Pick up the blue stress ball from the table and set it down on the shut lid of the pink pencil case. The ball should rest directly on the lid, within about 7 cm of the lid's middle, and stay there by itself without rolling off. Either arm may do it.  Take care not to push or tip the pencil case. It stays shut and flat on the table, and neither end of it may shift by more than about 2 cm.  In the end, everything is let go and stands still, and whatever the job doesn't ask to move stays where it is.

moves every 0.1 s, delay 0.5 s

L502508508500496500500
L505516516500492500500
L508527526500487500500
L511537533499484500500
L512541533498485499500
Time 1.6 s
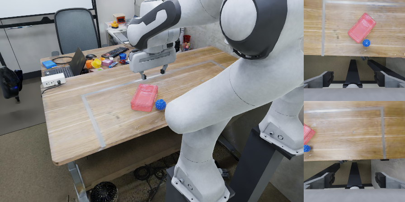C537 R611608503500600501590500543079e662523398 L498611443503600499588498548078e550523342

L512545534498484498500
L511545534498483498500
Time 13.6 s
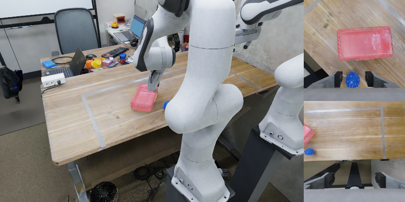C537 R611608503500600501590500543079e662523398 L502651481498600502529499596037e526521398

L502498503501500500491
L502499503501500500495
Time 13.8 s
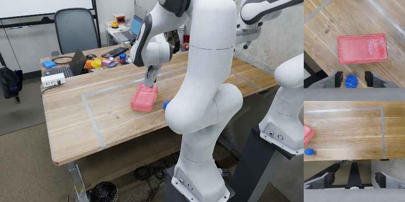C537 R611608503500600501590500543079e662523398 L498647484497600502528499596023e525521397

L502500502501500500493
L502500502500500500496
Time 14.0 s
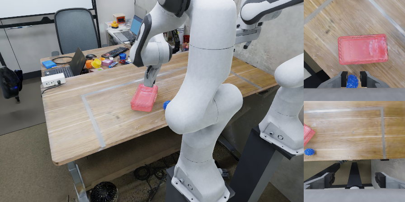C537 R611608503500600501590500543079e662523398 L498648483498600501529499596024e525521397

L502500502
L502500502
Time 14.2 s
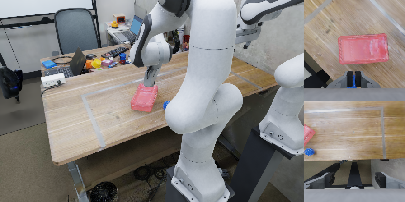C537 R611608503500600501590500543079e662523398 L498648483498600501529500596009e525521397

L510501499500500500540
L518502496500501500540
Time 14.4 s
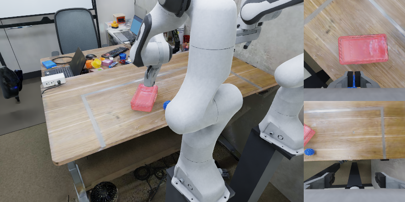C537 R611608503500600501590500543079e662523398 L498647483497600501529499596000e525521397

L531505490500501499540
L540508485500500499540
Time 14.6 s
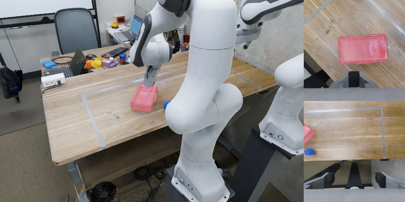C537 R611608503500600501590500543079e662523398 L498647483497600501529499596000e525521397

L544513482500500499532
L541516482500499499518
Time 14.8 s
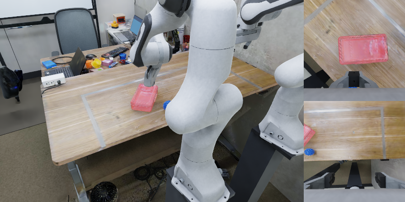C537 R611608503500600501590500543079e662523398 L498647483497600501529499596008e526521397

L534516485
L524518489
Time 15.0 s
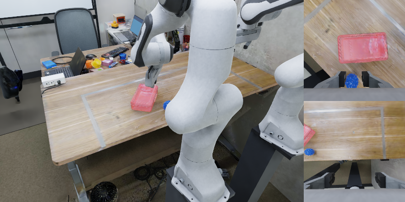C537 R611608503500600501590500543079e662523398 L500648483498600501530499596038e526521397

L516518493
L511518496500499499500
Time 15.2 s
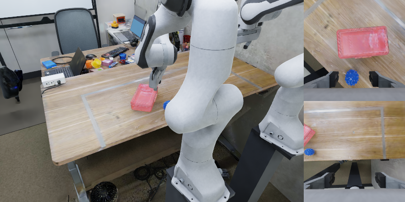C537 R611608503500600501590500543079e662523398 L508650480498600501531500595076e528520396

L509519498
L508518500
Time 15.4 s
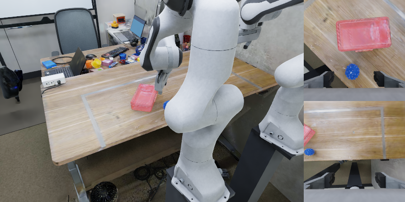C537 R611608503500600501590500543079e662523398 L514653478498600501531500595077e529520396

L506519502
L505520503
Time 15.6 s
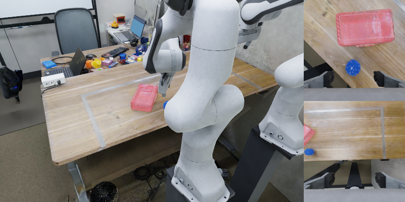C537 R611608503500600501590500543079e662523398 L517654476499600501530499595077e530520396

L504520504
L503521504
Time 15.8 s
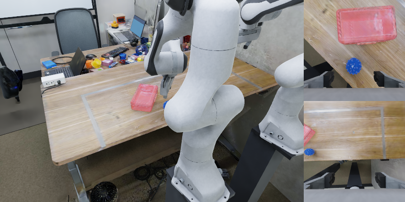C537 R611608503500600501590500543079e662523398 L518655475499600502530499595077e530520396

L502520504
L501517504
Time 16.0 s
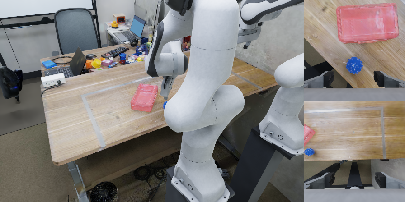C537 R611608503500600501590500543079e662523398 L519656474499600502530499595077e530520397

L501514505
L500511505
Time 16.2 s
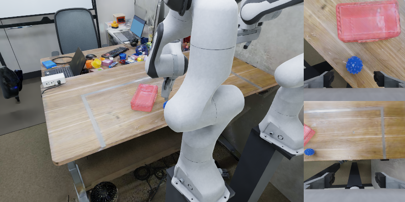C537 R611608503500600501590500543079e662523398 L519658474499600502530499595077e529521398

L499510505
L499509505
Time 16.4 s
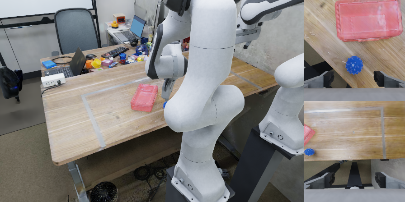C537 R611608503500600501590500543079e662523398 L520660474499600502530499595077e529521400

L499509505
L499509505
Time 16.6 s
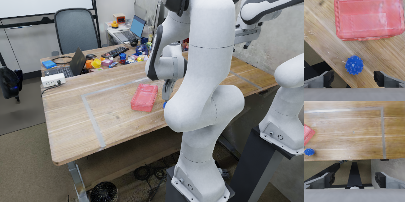C537 R611608503500600501590500543079e662523398 L520661474499600502530499595077e528522400

L499507506
L499504506
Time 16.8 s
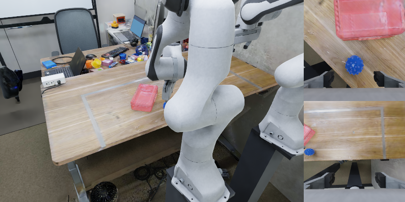C537 R611608503500600501590500543079e662523398 L520661474499600502530499595077e528522401

L499502505
L500499502
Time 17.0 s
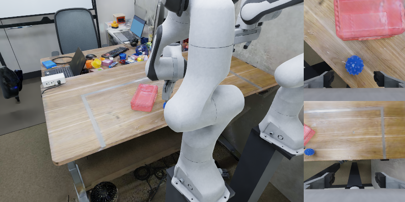C537 R611608503500600501590500543079e662523398 L520661474499600502530499595077e528522401

hold
L500497499
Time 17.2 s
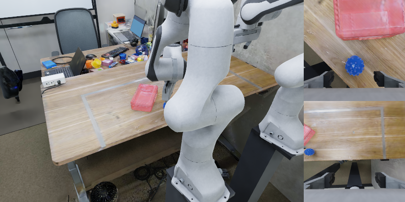C537 R611608503500600501590500543079e662523398 L520663474499600501530499595077e527523403

L500498498
L500498498
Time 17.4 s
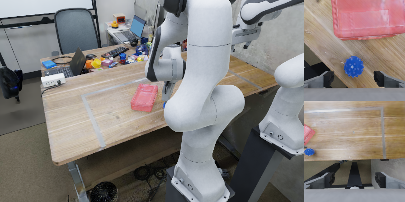C537 R611608503500600501590500543079e662523398 L520663475499600501530499595077e527523404

L500498498
L500498498
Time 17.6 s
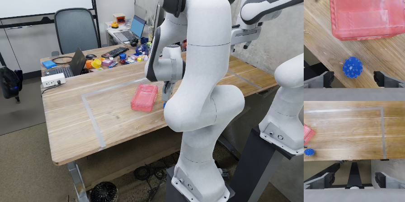C537 R611608503500600501590500543079e662523398 L520664475500600501530499595077e527524404

L500498498
L500498498
L500498498
L500498498
L500498498
L500498498
L500498498
L500498498
L500510498
L500520498
L500526498
L501531500
L501533502
L501532503
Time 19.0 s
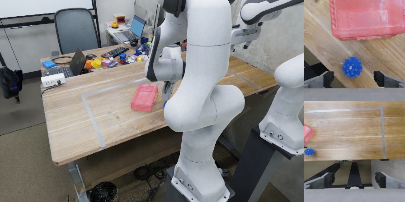C537 R611608503500600501590500543079e662523398 L520664475499600501530499595077e527524404

L501529504
L501525506
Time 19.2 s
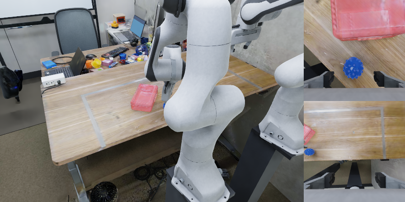C537 R611608503500600501590500543079e662523398 L519665474498600501530500595077e526524405

L500522508
L500521509
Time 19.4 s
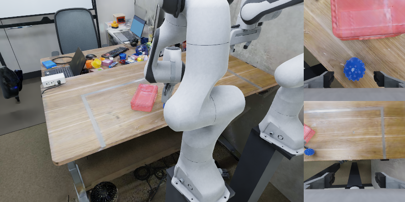C537 R611608503500600501590500543079e662523398 L519668474498600501530500595077e526525407

L500522509
L500520509
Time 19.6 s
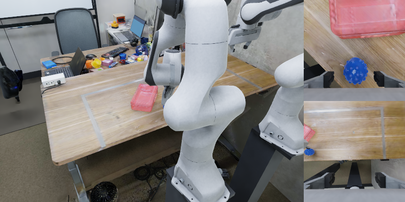C537 R611608503500600501590500543079e662523398 L519671473498600500530500595077e525526410

L500519509
L499517509
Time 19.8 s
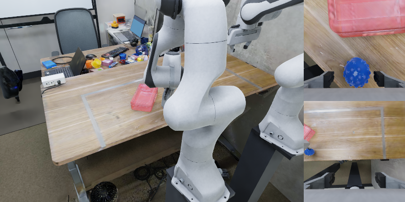C537 R611608503500600501590500543079e662523398 L520672473498600500530500595077e525527411

L499515509
L499514509
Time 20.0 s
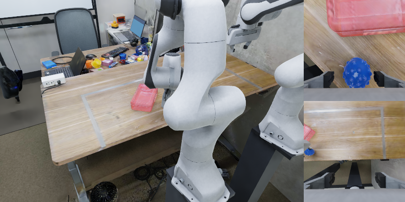C537 R611608503500600501590500543079e662523398 L520673473498600500530500595077e525528412

L499513509
L500513509
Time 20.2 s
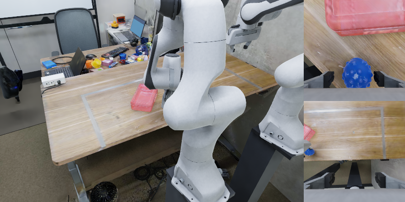C537 R611608503500600501590500543079e662523398 L520674473498600500530500595077e525528413

L500512507500501498495
L500511504499501499495
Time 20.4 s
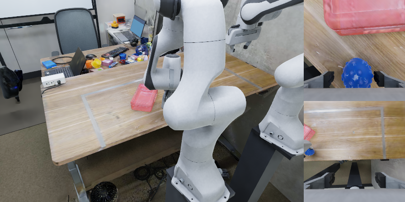C537 R611608503500600501590500543079e662523398 L520675473498600500530500595077e525529414

L500507502499501499491
L500502501500501499491
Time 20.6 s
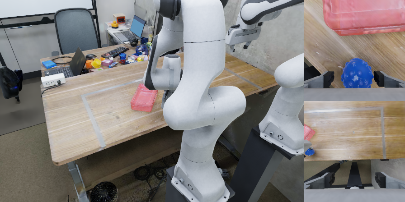C537 R611608503500600501590500543079e662523398 L520675473498600501530500595077e524529414

L500498500500501500495
L499496499501501500491
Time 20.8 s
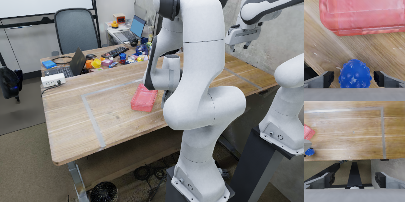C537 R611608503500600501590500543079e662523398 L520676474499600501530499595075e524530416

L499496499500501500491
L499496498500501500491
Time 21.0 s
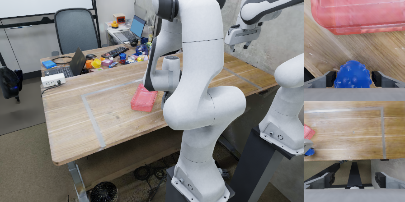C537 R611608503500600501590500543079e662523398 L520679475499600500530500595069e523532418

L499496498500501500491
L499496498500500500495
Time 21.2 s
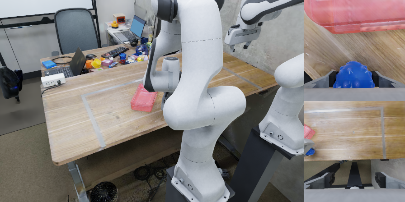C537 R611608503500600501590500543079e662523398 L520679475500600500530500595060e523532418

L499496498500500500495
L500496498500500500495
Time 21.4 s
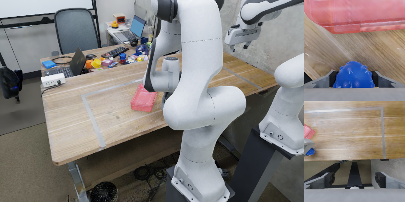C537 R611608503500600501590500543079e662523398 L520679475500600500530500595056e523532419

L500496498500500500506
L500496498
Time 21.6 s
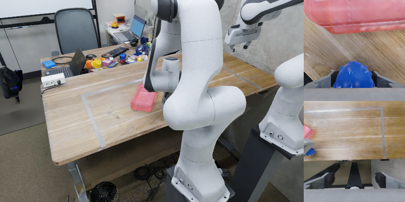C537 R611608503500600501590500543079e662523398 L520679475500600500530500595054e523532419

L501497498
L501498497
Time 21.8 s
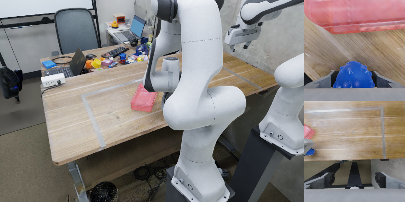C537 R611608503500600501590500543079e662523398 L520679475500600500530500595054e523532418

L501499496
L501500496
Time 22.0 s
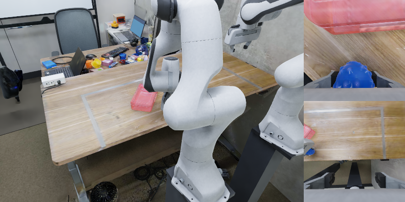C537 R611608503500600501590500543079e662523398 L519679475500600501530500595054e523532418

L501500497
L500500498
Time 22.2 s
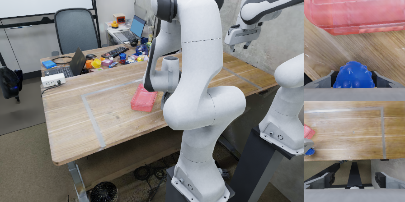C537 R611608503500600501590500543079e662523398 L519678476500600501530499595054e523532418

hold
hold
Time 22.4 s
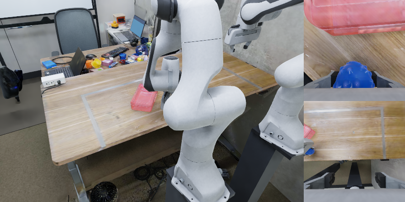C537 R611608503500600501590500543079e662523398 L519678476500600501531499595054e523532418

hold
L500489500
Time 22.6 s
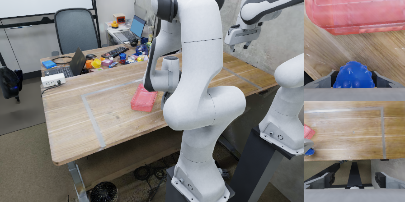C537 R611608503500600501590500543079e662523398 L520678475500600501531499595054e523532418

L500479500
L499462501
